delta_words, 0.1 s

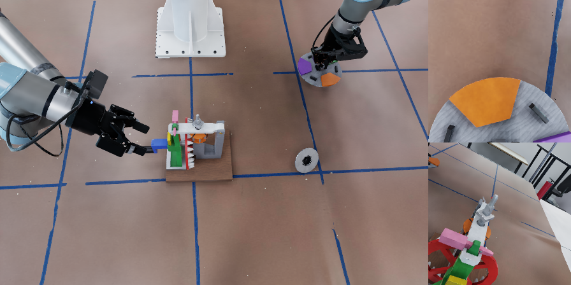R -136 600 288, 85 50 -17, 9 -45 -89, 86. L 413 741 663, 0 100 0, -98 0 -19, 25. Camera 804, 4 90 43, 100 -4 0

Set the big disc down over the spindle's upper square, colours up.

R right 0 open 1 L left 24 down 4 near 21 cw 5 close 25
